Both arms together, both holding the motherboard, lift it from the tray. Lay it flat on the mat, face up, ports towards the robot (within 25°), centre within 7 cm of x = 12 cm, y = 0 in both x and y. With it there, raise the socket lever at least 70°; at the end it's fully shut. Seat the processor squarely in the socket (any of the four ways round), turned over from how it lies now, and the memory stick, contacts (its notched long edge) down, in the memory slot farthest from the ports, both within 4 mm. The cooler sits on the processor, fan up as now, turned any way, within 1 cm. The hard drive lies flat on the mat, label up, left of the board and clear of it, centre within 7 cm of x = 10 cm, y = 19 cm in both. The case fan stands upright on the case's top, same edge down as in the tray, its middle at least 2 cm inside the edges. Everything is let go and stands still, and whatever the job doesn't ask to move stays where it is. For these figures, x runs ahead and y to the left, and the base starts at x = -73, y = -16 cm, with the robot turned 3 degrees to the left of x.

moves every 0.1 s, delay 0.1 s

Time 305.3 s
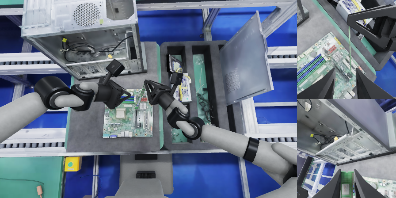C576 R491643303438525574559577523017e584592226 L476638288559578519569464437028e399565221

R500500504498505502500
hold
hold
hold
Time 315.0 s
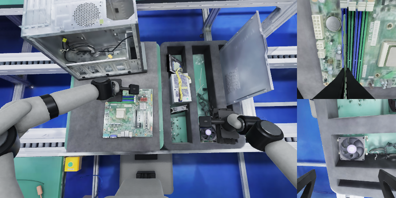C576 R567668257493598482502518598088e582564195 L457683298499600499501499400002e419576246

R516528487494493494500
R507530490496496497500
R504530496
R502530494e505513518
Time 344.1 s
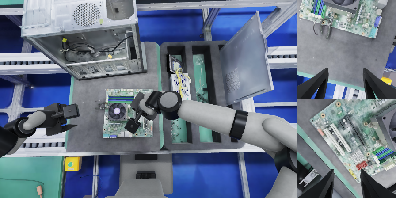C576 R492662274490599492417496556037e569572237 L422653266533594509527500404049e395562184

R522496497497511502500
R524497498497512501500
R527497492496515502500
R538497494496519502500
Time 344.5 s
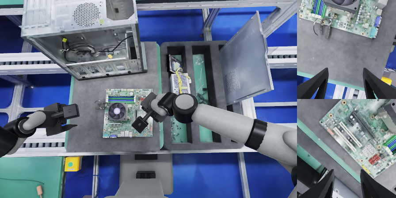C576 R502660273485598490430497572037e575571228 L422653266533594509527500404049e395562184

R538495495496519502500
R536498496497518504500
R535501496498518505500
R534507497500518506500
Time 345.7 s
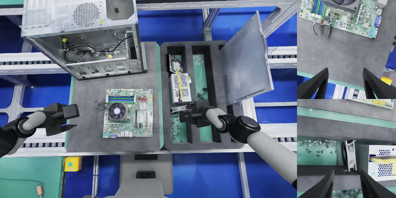C576 R540673276456588520497477597037e587572204 L422653266533594509527500404049e395562183

R508528504502509506500
R499524502501505505500
R494518503501502503500
R491513504
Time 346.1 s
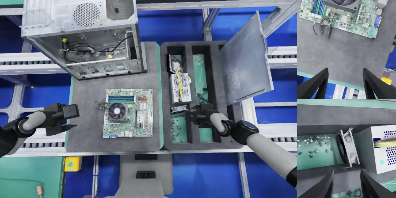C576 R543682278454585527508474596037e588577208 L422653266533594509527500404049e395562183

R490511504
R494508504
R497507505
R497506505
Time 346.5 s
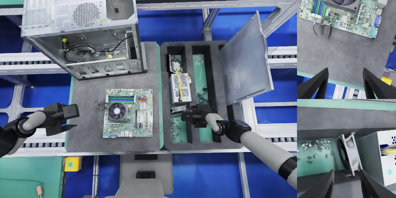C576 R540686278453584526508474596037e588580211 L422653266533594509527500404049e395562183

R496506505
R497506504
R498505504
R499502503
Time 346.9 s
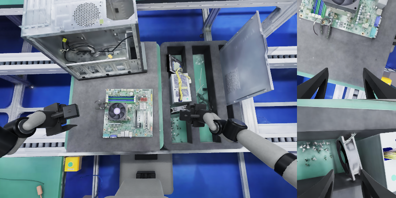C576 R539689279453584526508475596037e587582213 L422653266533594509527500404049e395562183

R500500504
R500499503
R500499503
R500499503
R500499503
R500500502
hold
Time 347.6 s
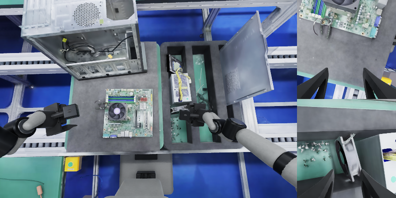C576 R539689280453584527508474596037e587582214 L422653266533594509527500404049e395562183

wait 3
R497505503
R494510506
R492511506
R492510505
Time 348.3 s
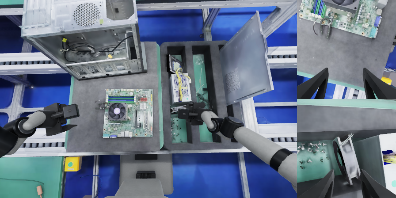C576 R537692281453584527508474596037e587584216 L422653266533594509527500404049e395562183

R495508504
R497505502
R497504502499500501500
R498505503
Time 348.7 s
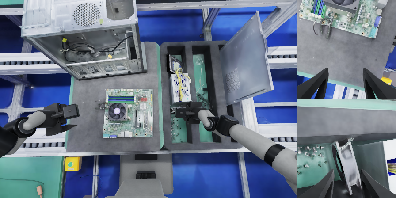C576 R536694283453584527508474596037e587587219 L422653266533594509527500404049e395562183

R496506503
R495506501
R496504502
R498502501
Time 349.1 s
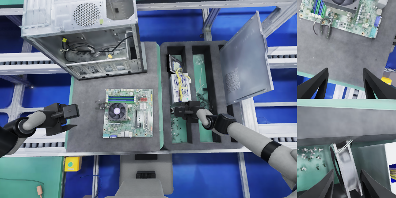C576 R535696284452584526508475596037e586589221 L422653266533594509527500404049e395562183

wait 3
R498502500
R497505501500499500500
R497505501
R497505501
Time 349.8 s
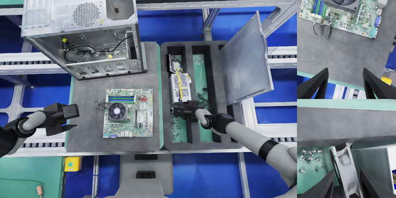C576 R534698284452584526508475597037e586590222 L422653266533594509527500404049e395562183

R496505500
R497505500
R498506500
R497506500
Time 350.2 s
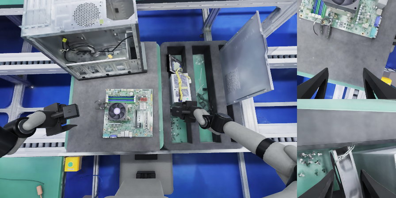C576 R532699285452584526508475596037e585592223 L422653266533594509527500404049e395562183

R497506499
R498504498
R501502499
hold
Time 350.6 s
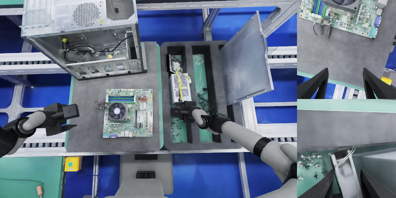C576 R531701284452584526508475596037e585593224 L422653266533594509527500404049e395562183

hold
hold
hold
R500500500501500500492
R500500500501500500492
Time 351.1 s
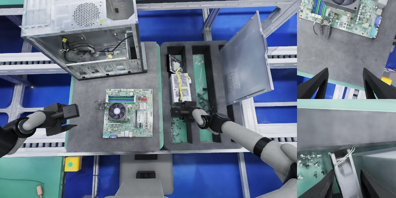C576 R532701285452584526508474596034e585593224 L422653266533594509527500404049e395562183

R499500499500500500485
R499501498500500500485
R499501498500500500485
R499500499500500500492
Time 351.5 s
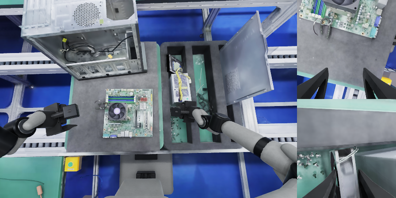C576 R532700285452584527508474596030e585593224 L422653266533594509527500404049e395562183

R500500500500500500492
R500501500500500500492
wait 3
R500491499
R500481498
